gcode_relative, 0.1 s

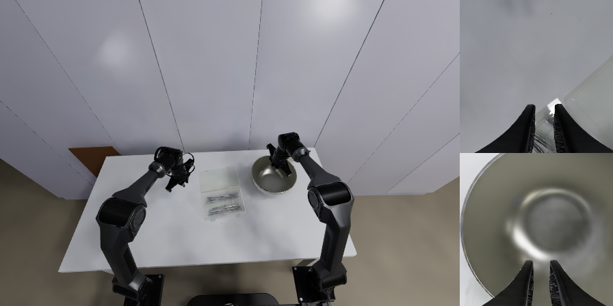R 441 -223 144, 18 4 -98, -89 -43 -18, 13. L 377 188 139, 5 -2 -100, 85 -53 5, 14. Camera -85 -7 913, 62 -1 -78, -4 -100 -1

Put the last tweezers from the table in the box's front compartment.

T1 G91 G1 X0.0 Y0.0 Z0.0 A0.0 B0.0 C0.0 S11.6
T2 G91 G1 X0.0 Y0.0 Z0.0 A0.0 B0.0 C0.0 S13.0
